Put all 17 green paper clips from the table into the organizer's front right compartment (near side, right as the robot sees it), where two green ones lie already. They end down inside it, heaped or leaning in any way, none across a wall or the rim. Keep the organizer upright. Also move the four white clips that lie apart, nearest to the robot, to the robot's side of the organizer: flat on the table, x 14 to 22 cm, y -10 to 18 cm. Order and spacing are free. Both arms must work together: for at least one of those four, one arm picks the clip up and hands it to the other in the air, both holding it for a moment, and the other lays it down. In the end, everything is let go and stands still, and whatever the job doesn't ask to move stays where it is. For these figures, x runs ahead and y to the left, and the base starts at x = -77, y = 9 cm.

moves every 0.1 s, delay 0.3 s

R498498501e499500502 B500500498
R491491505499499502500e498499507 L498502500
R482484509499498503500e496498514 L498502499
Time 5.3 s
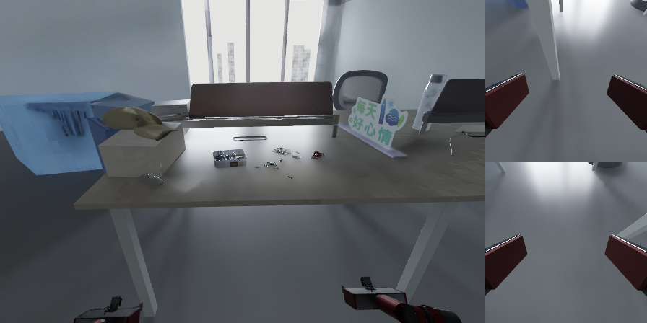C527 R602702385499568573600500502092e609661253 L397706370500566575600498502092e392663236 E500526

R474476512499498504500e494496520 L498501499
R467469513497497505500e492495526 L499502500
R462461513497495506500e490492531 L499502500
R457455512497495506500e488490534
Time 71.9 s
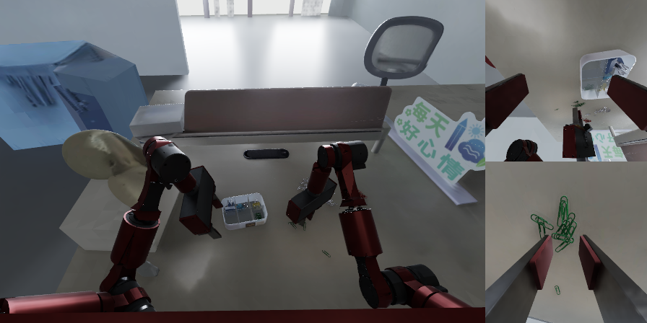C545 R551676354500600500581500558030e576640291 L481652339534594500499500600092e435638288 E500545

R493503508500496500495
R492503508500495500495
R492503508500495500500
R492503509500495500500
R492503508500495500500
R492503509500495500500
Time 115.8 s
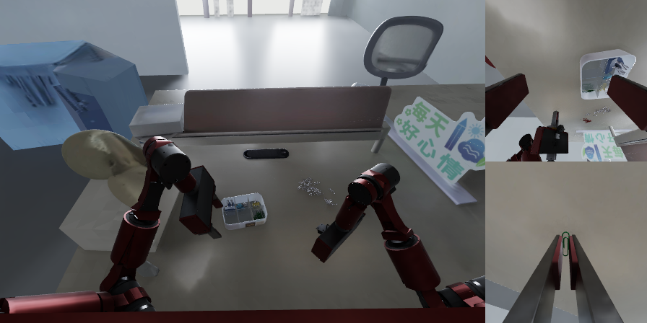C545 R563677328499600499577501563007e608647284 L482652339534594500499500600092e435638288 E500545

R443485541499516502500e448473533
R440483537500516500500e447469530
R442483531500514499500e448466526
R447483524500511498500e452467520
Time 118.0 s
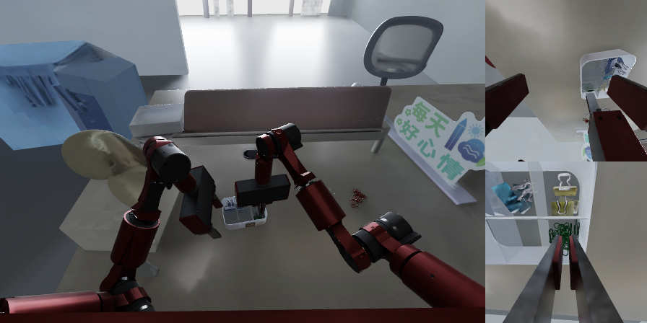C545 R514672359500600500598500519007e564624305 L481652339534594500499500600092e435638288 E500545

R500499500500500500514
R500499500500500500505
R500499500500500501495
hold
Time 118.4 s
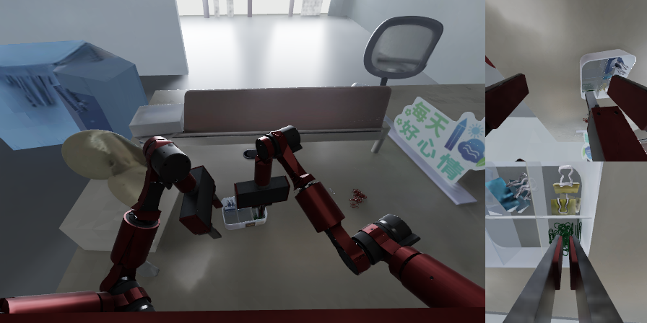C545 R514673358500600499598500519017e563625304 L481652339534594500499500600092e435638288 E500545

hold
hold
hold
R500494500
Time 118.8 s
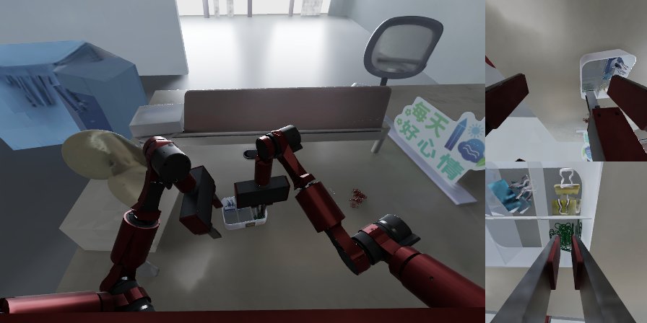C545 R513673358500600499598500519012e563625304 L481652339534594500499500600092e435638288 E500545

R500488499
R500489499
R500488500500500500524
R500486500500500500524
R500490501e493497498
R500497501e493500496
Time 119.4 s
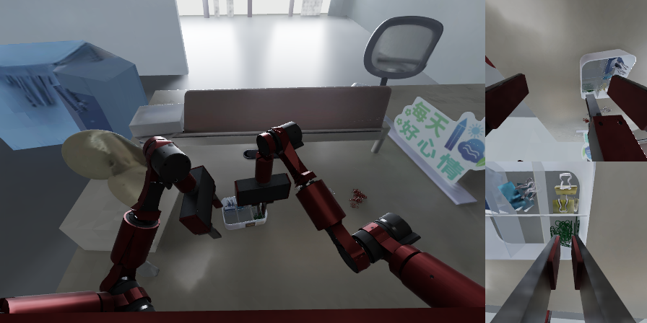C545 R514669358500600499598500519022e563624305 L481652339534594500499500600092e435638288 E500545

R499499499
hold
hold
hold
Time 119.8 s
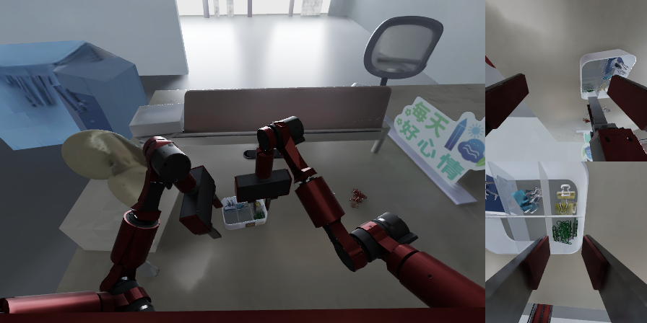C545 R514666359500600499598500519036e561623305 L481652339534594500499500600092e435638288 E500545

R503500502501499500500e502500501
R510502506501496500500e509502503
R520504510501492500500e518502507
R530506515501489500500e527503509
R539507518501486500500e535504510
R547507518501483499500e542504510
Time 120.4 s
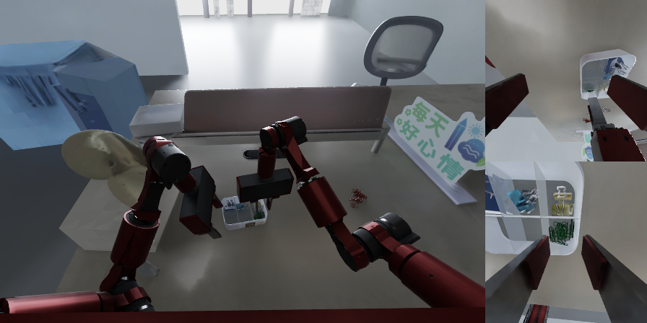C545 R518666360499600500597501526036e566624306 L481652339534594500499500600092e435638288 E500545

R553508518501481499500e547503509
R558508517501480499500e552503507
R561508514501480499500e555501505
R562507510500479499500e556500502
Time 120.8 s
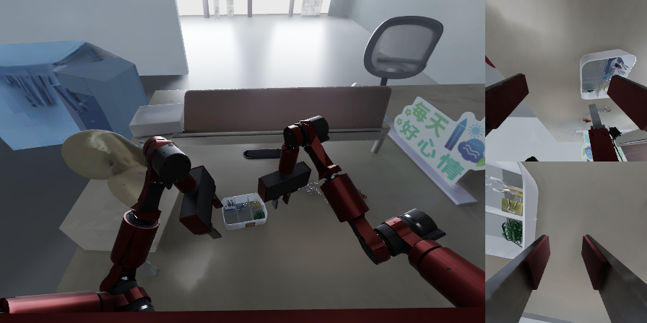C545 R537670368499600501586500551036e583625310 L481652339534594500499500600092e435638288 E500545

R563506506500479499500e555498499
R561505502500480499500e554497496
R557504499499481499500e550495494
R551503496498483500500e544494493
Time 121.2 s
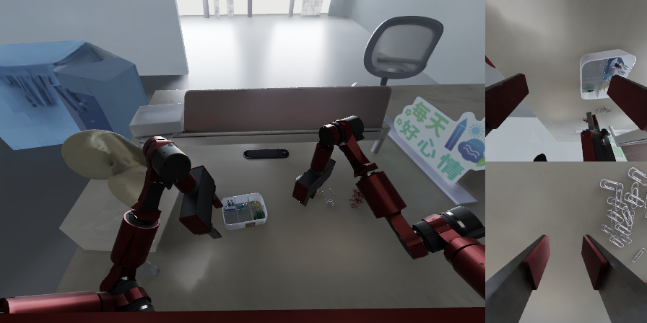C545 R563673373500600502564499577036e606626311 L481652339534594500499500600092e435638288 E500545

R544502495499486500500e538494492
R536501495499489500500e531495492
R526501495499492500500e522496494
R515500497500495500500e513497496
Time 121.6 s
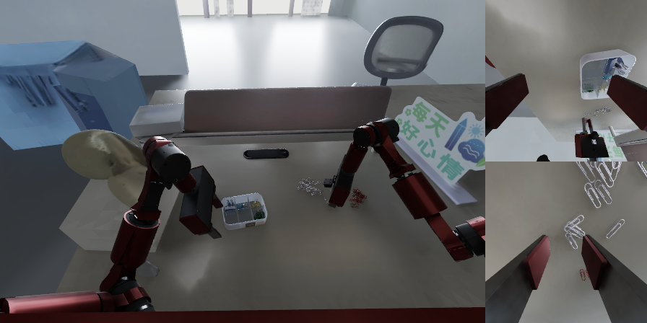C545 R585675372500600501541500591036e624624309 L481652339534594500499500600092e435638288 E500545

R506500499e505498499
hold
hold
hold
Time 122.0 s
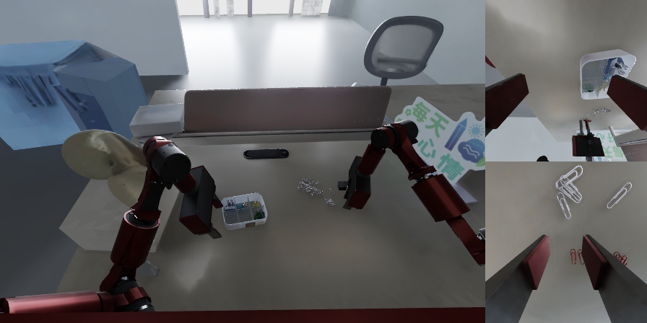C545 R592675370499600500534500594036e632623307 L482652339534594500499500600092e435638288 E500545

hold
R495502502500500500495
R491505503500500500495
R491505503500499500492
R492505503500499500492
R492505503500500500494e485506501
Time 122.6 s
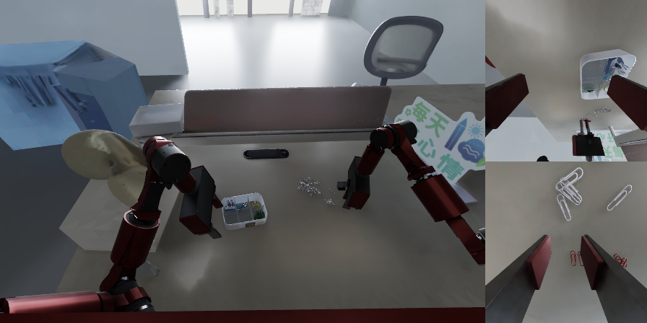C545 R591676371499600500533500594033e631623307 L482652339534594500499500600092e435638288 E500545

R492504503e483507500
R493504502499499500500
R496502501
hold
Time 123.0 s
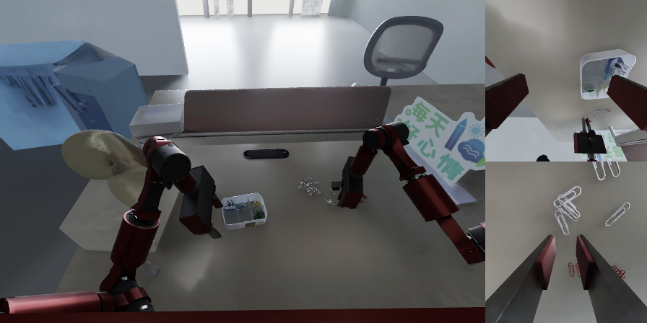C545 R588678373500600501532500595023e627624308 L482652339534594500499500600092e435638288 E500545

hold
hold
hold
R500503500
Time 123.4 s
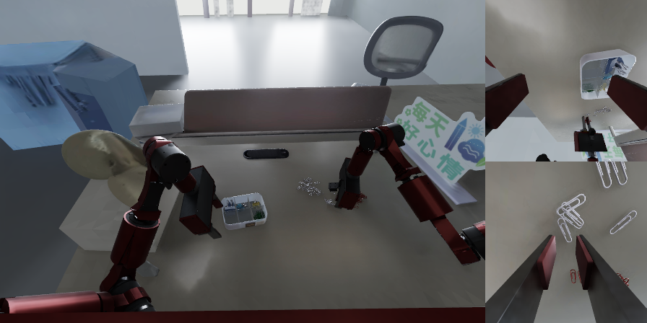C545 R586679373499600499532501595022e625625308 L481652339534594500499500600092e435638288 E500545

R500505500
R499504500
R499504500
R500504500e493506496
R500502500e493506497
hold
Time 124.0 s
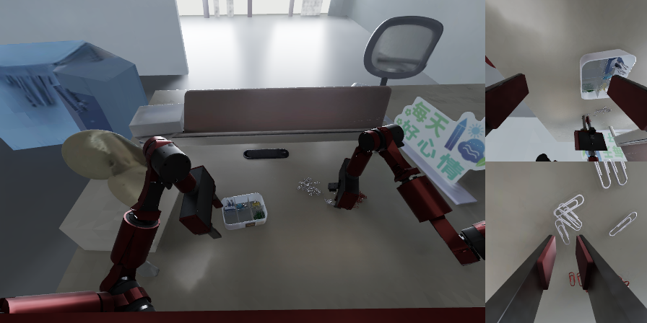C545 R586680373499600500532500595022e624626308 L481652339534594500499500600092e435638288 E500545

R500500499500500500495
R500500500500500500495
R500500500500500500492
R500500500500500500492
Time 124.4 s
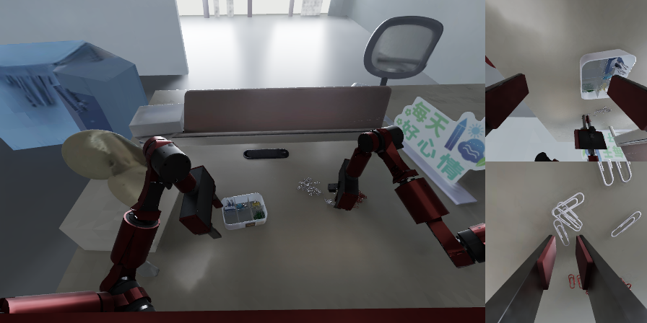C545 R586681373500600500532500595020e623627307 L481652339534594500499500600092e435638288 E500545

R500500500500500500494
R500500500500500500495
R500500499500500500495
R500500500500500500495
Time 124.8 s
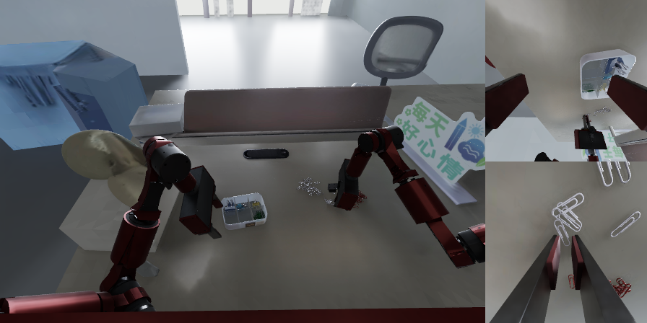C545 R586681373499600500532500595010e623627307 L481652339534594500499500600092e435638288 E500545

R500500500500500500495
R500496500500500500506
R500493500
R500489500
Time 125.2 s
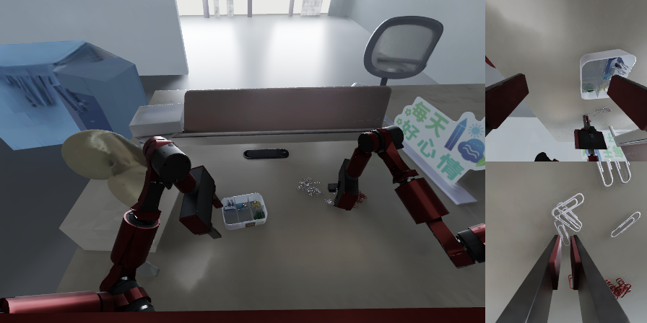C545 R586681373499600500532500595010e623627307 L481652339534594500499500600092e435638288 E500545

R500486500
R500489500
R500496500e496502499
Re495503498
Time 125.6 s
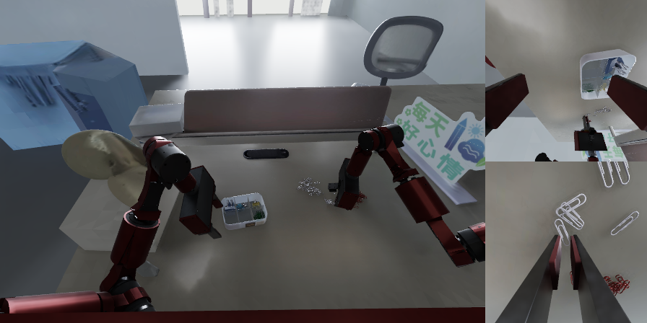C545 R586678373500600499531501595010e622626307 L481652339534594500499500600092e435638288 E500545

hold
hold
hold
R491501493500499499500e493506496
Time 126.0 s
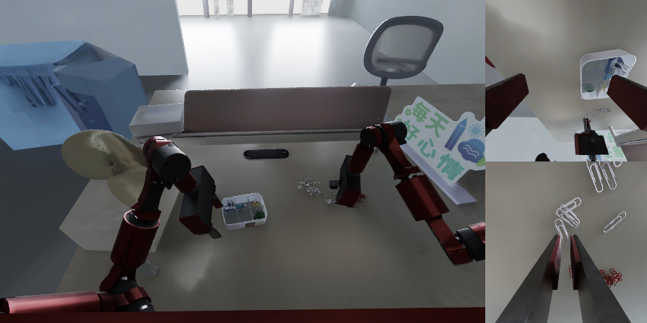C545 R586677373499600500532500595010e621627307 L481652339534594500499500600092e435638288 E500545

R467506473500496498500e475520487
R444508451500495498500e456535473
R435505437e442541462
R441499433500501501500e440538455
R455495440500504503500e449529456
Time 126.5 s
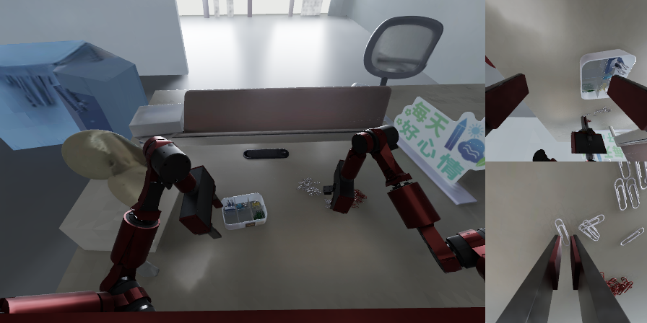C545 R573678362502600500527499596010e611634301 L481652339534594500499500600092e435638288 E500545

R473496461499505502500e468516470
R490498484e487505488
R498499497
hold
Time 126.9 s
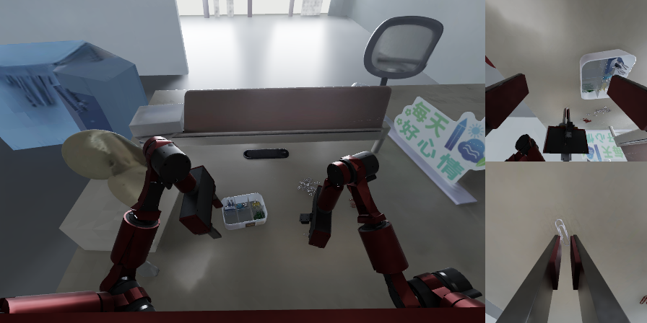C545 R555678339500600500530500595010e593646287 L481652339534594500499500600092e435638288 E500545

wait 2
R500503500
R500506500
R500506500
R501506500
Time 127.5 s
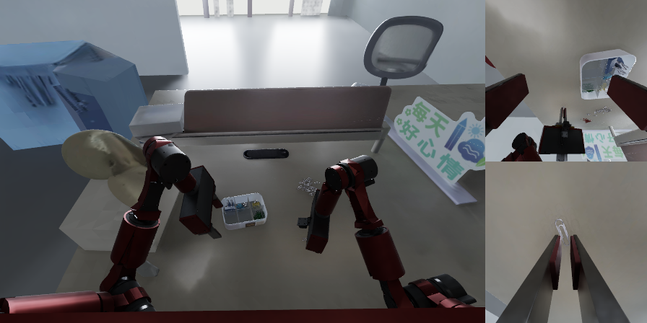C545 R553677337500600500532500595010e590647284 L481652339534594500499500600092e435638288 E500545

R501503500
R500503500
R499504500
R500502500
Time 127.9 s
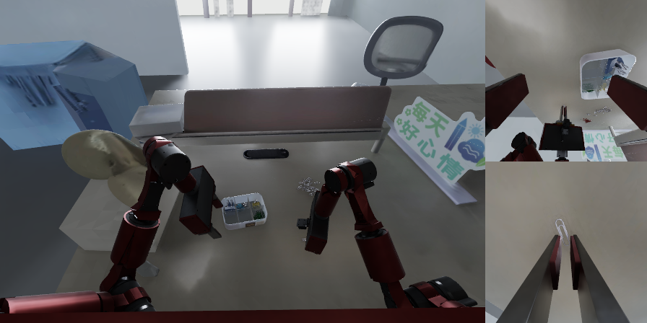C545 R553680337500600500532500595010e591648284 L481652339534594500499500600092e435638288 E500545

hold
R500500500500500500514
R500500500500500500508
hold
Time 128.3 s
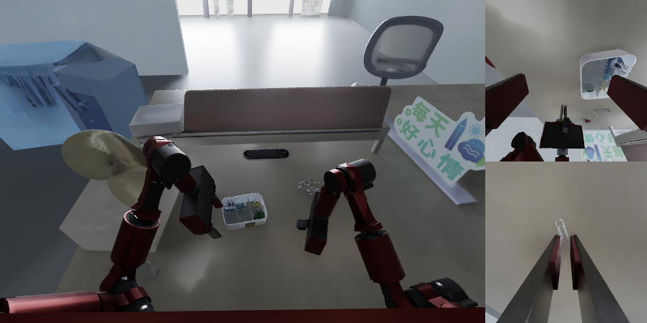C545 R553681337500600500532500595010e591648283 L481652339534594500499500600092e435638288 E500545

hold
hold
hold
hold
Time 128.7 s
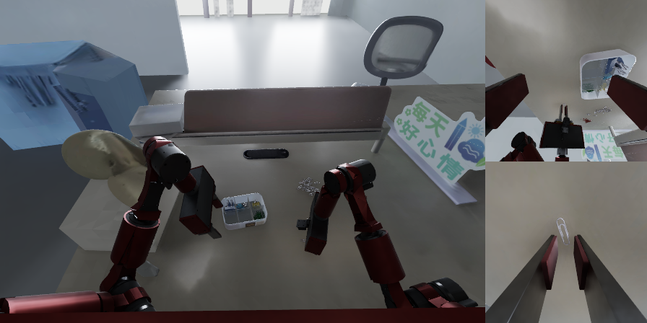C545 R553681337500600500532500595018e591648283 L481652339534594500499500600092e435638288 E500545

R500496500
R500492500
R500489500
R500487501
R500493501
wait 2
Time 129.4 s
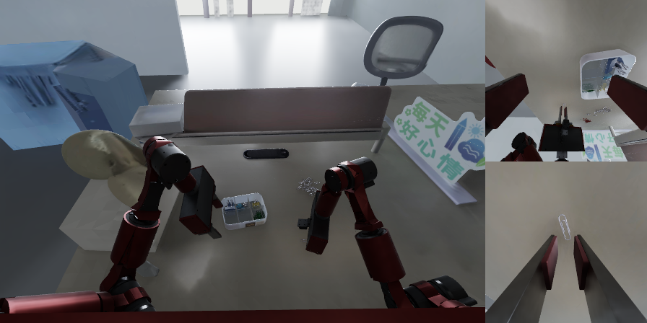C545 R554677337501600499532501595018e591648284 L481652339534594500499500600092e435638288 E500545

hold
R500499501500498500500e502499501
R502500507501494500500e506497505
R506502514501488500500e511494510
R510503522500483499500e515490517
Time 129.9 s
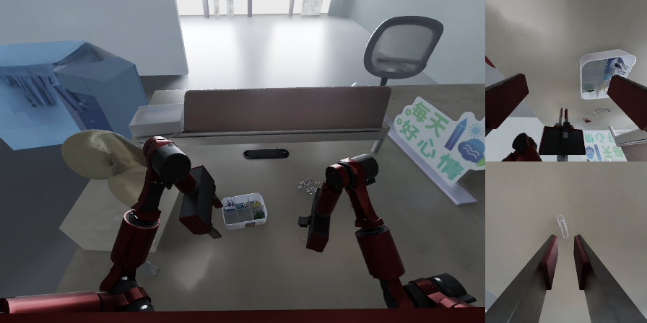C545 R554677337501600499531500595018e591647286 L481652339534594500499500600092e435638288 E500545

R513503527500480498500e518486522
R516502531500478499500e522483525
R520501534499478499500e524480526
R525499536499478499500e525478526
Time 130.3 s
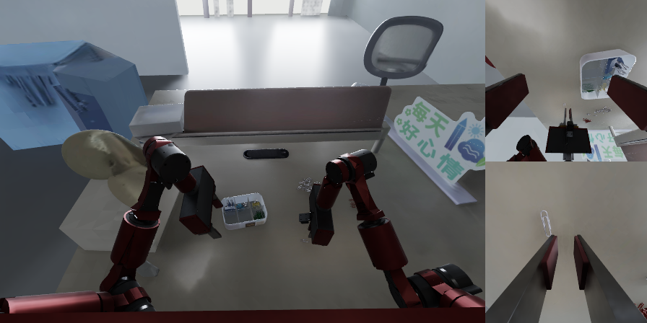C545 R556678344501600500511500599018e596644291 L481652339534594500499500600092e435638288 E500545

R528498537499478500500e526476525
R530496536499480500500e526475523
R531494534500482500500e525475521
R530493532500484501500e524477517
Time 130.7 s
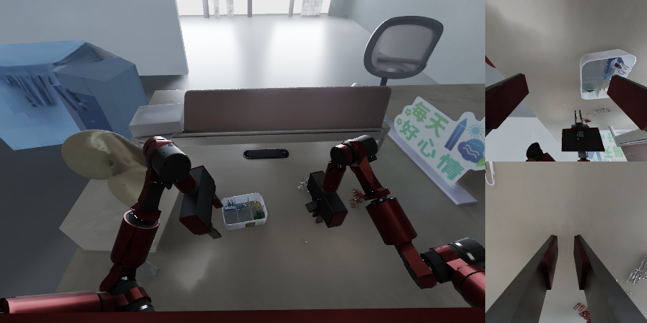C545 R565679359502600499476501597018e605636301 L481652339534594500499500600092e435638288 E500545

R529493528500487502500e521479514
R525493523501490501500e518482511
R519494517501493501500e513486508
R511495510500496501500e507491505
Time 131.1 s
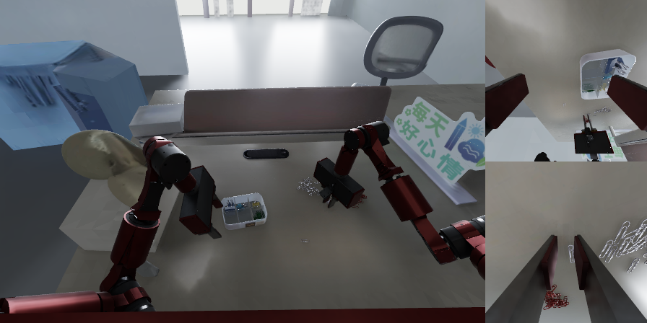C545 R579677374500600499448501586018e616626310 L481652339534594500499500600092e435638288 E500545

R504497503e502496502
hold
hold
hold
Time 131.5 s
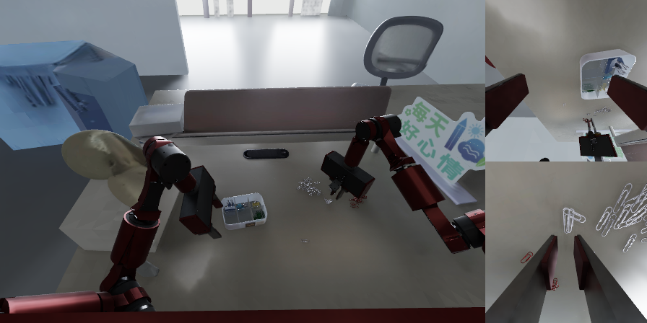C545 R585675379500600500443500582018e620621313 L481652339534594500499500600092e435638288 E500545

hold
R498501499
R496503498
R496503497
R496503497
R497503498e492507496
R498502499e491507496
R497501498500499500500
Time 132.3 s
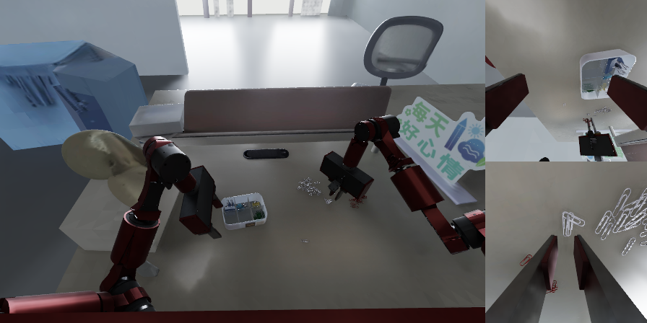C545 R583676378499600500442500582018e619622312 L481652339534594500499500600092e435638288 E500545

R497501498
R497501498
R497501498
R498501498
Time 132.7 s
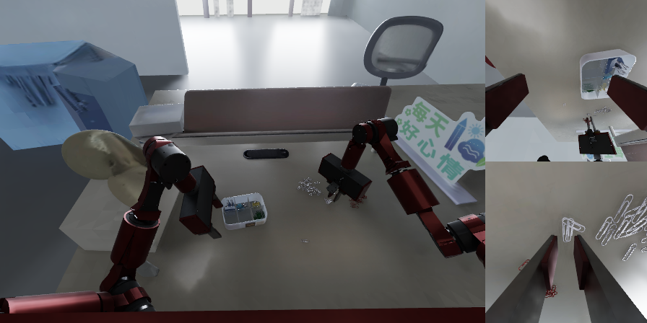C545 R582677378500600500442500581018e617624311 L481652339534594500499500600092e435638288 E500545

R498501499e492505497
R498500499e491505497
R497501498
R497501498
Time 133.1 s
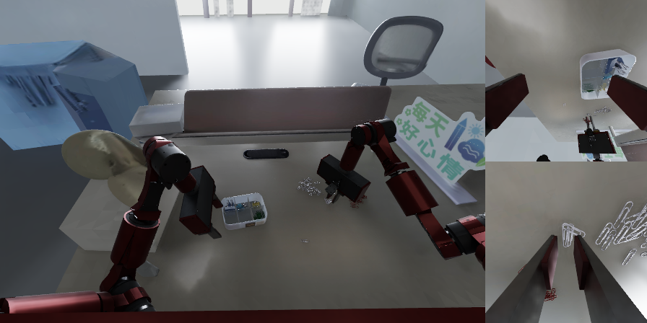C545 R581678377500600500442500581018e617625311 L481652339534594500499500600092e435638288 E500545

R498501499
R500502500
R500503500
R500503500e494504497
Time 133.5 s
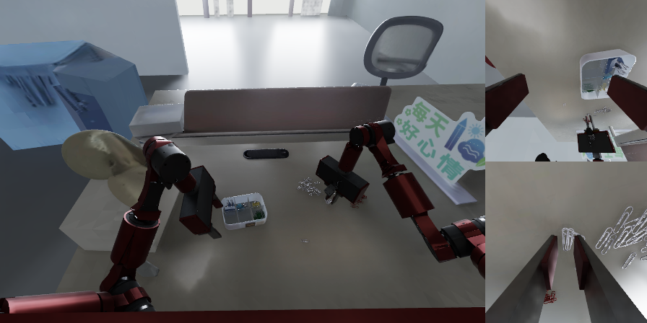C545 R580678376500600500441500581018e614626310 L481652339534594500499500600092e435638288 E500545

R500501500e494504497
hold
hold
hold
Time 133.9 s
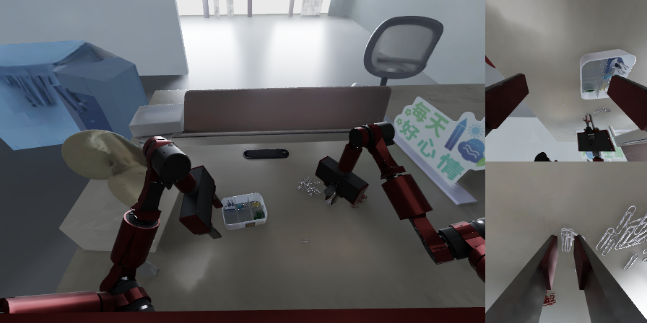C545 R580679376500600500441500581018e613627309 L481652339534594500499500600092e435638288 E500545

R500502500
R500505500
R500503500
hold
hold
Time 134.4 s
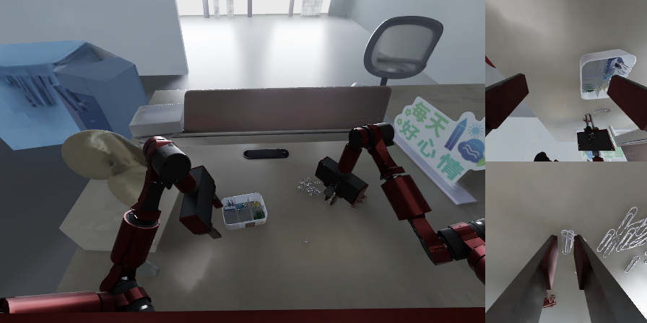C545 R580680376500600500442500581018e613628309 L481652339534594500499500600092e435638288 E500545

R500500500500499500495
R500500499500499500495
R500500499500500500494
R500500500500500500494
R500499500500500500495
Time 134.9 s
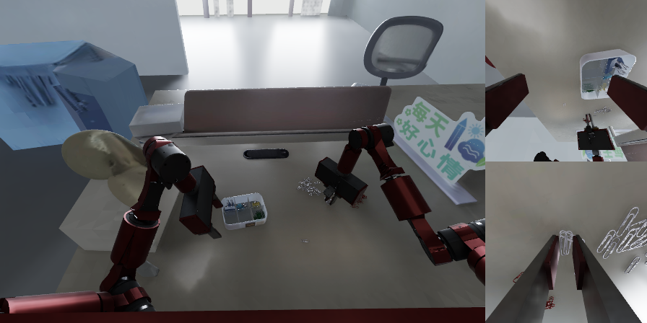C545 R580680376499600500441499581014e613628309 L481652339534594500499500600092e435638288 E500545

R500499500500500500495
R500500500500500500495
R500500500500500500495
R500499500500500500495
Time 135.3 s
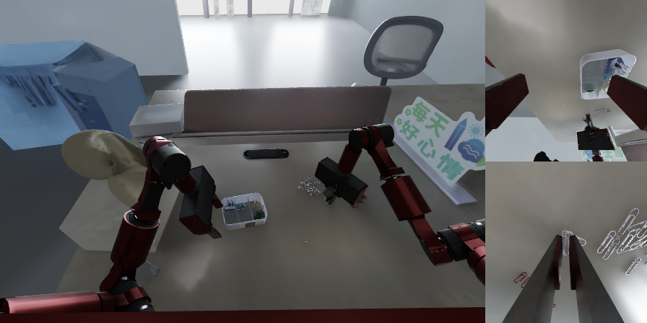C545 R580680376499600500441500581007e613628308 L481652339534594500499500600092e435638288 E500545

R500499500500500500495
R500498500500500500506
R500497500
R500493500
R500490500
R500488500e494499501
R500486500e493499502
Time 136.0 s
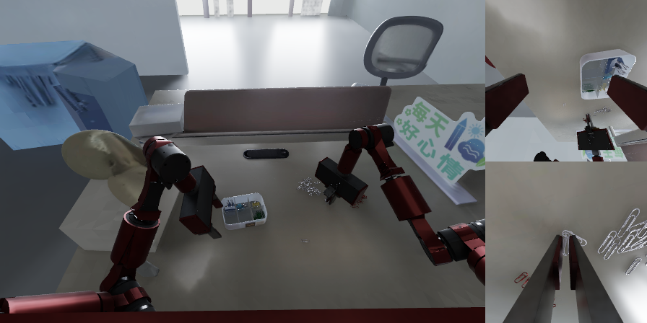C545 R580680376500600500441500581007e613628309 L481652339534594500499500600092e435638288 E500545

R499491500
R499497501
R500500501
hold
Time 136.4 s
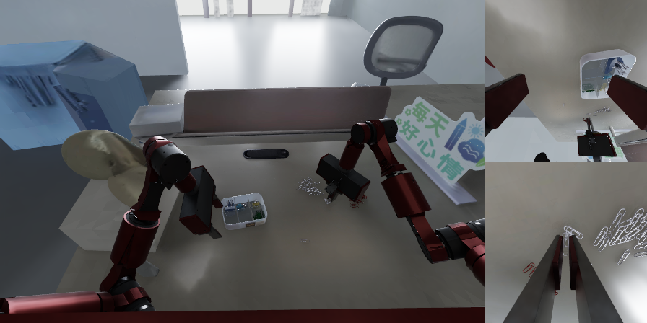C545 R580675376500600500441500581007e611627309 L481652339534594500499500600092e435638288 E500545

hold
R490502492500499499500e493505496
R464508472499497498500e476518486
R436512449499497498500e456530473
R422509433e444535461
R424502428500500501500e442532455
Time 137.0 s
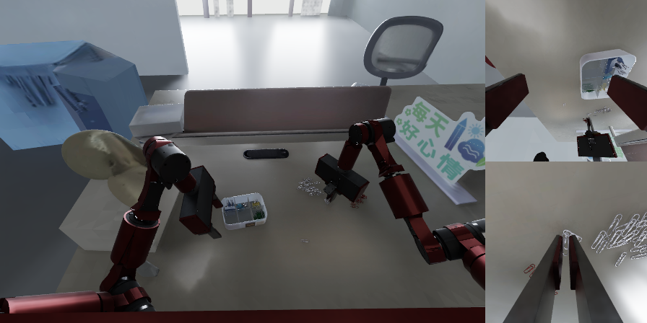C545 R576676373501600500440501580007e607630307 L481652339534594500499500600092e435638288 E500545

R438496437501502503500e450523458
R462495459500502503500e469513472
R485498484e487504489
R497500498
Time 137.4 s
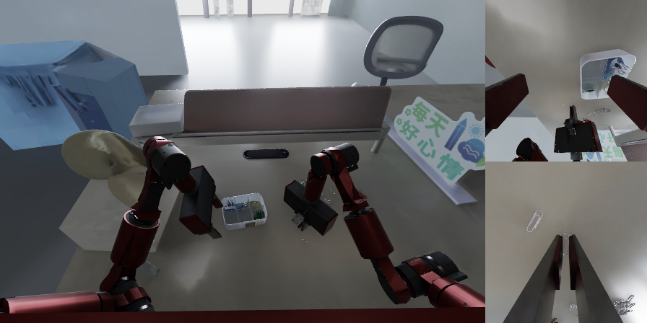C545 R543678342501600500440500580007e586642292 L481652339534594500499500600092e435638288 E500545

hold
hold
hold
R500503500
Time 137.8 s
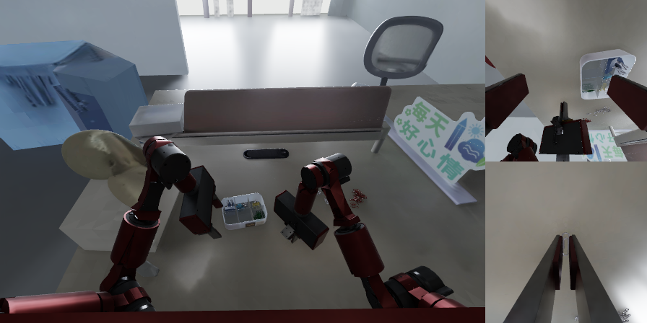C545 R539677338500600499440500580007e580645286 L481652339534594500499500600092e435638288 E500545

R500506500
R500506500
R500506500
R500503500
R500503499
R500504500
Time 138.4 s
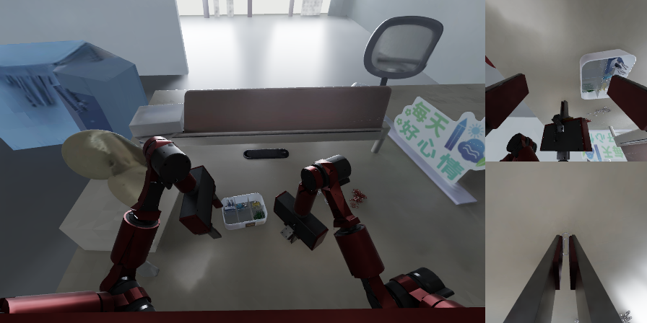C545 R539679338499600500441500581007e580645286 L481652339534594500499500600092e435638288 E500545

R500502500
hold
R500500500500500500514
R500500500500500500508
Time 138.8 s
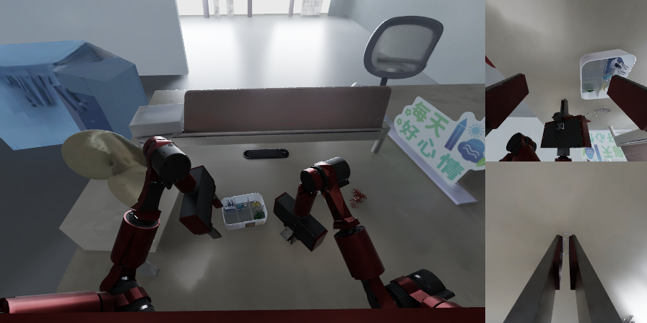C545 R539681338499600500441500581007e581646285 L481652339534594500499500600092e435638288 E500545

hold
hold
hold
hold
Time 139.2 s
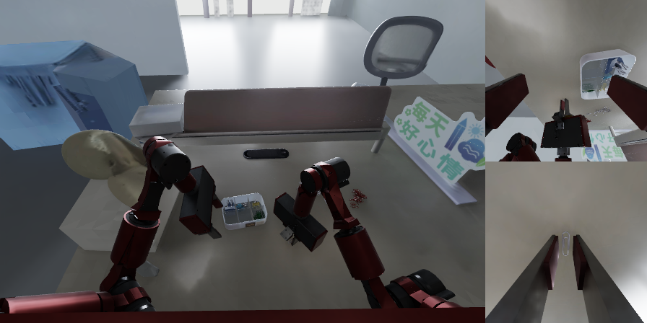C545 R539681338499600500441500581015e581646285 L481652339534594500499500600092e435638288 E500545

hold
R500496500
R500492500
R500489500
R500487500
R500493500
hold
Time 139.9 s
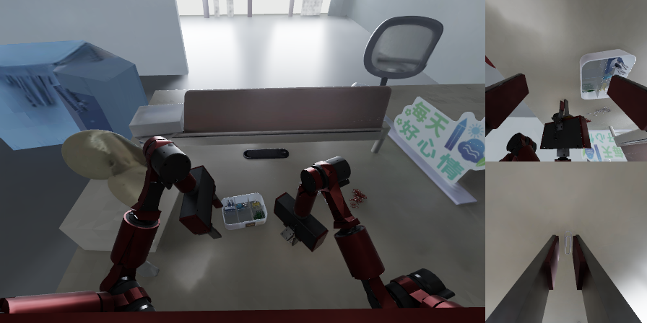C545 R539679338500600499441501580015e581646285 L481652339534594500499500600092e435638288 E500545

hold
hold
R501498503501503500500e499499501
R505497511501509500500e498497502
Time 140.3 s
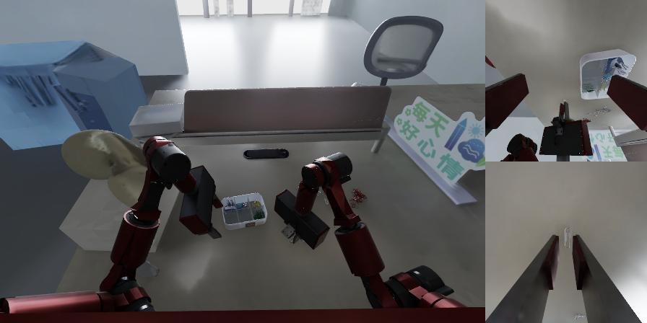C545 R540677338500600500440500580015e580645287 L481652339534594500499500600092e435638288 E500545

R511495521502518501500e497495505
R517493528503526501500e496494507
R523492533502532501500e495492509
R527492535502537502500e494490511
R532493535502539502500e494489511
